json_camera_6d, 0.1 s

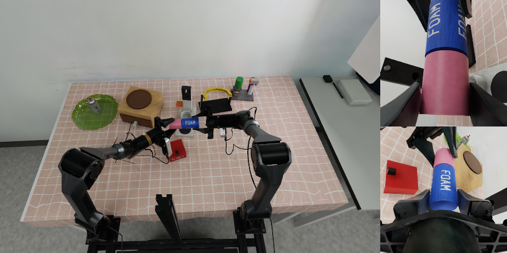R 23 -17 953, -84 5 53, -8 -100 -4, 46. L -79 -7 954, 71 -44 55, 9 83 55, 46. Camera 950, 0 -55 -83
{"right": {"position": [0.023, -0.017, 0.953], "rotation": [-0.531, 0.079, -0.844, -0.082, -0.996, -0.041], "gripper": 0.046}, "left": {"position": [-0.079, -0.007, 0.954], "rotation": [0.697, 0.340, -0.631, 0.094, 0.829, 0.551], "gripper": 0.046}}

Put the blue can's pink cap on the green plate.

{"right": {"position": [0.034, -0.023, 0.959], "rotation": [-0.561, 0.075, -0.824, -0.064, -0.997, -0.048], "gripper": 0.034}, "left": {"position": [-0.106, -0.007, 0.966], "rotation": [0.736, 0.295, -0.609, 0.103, 0.841, 0.531], "gripper": 0.034}}
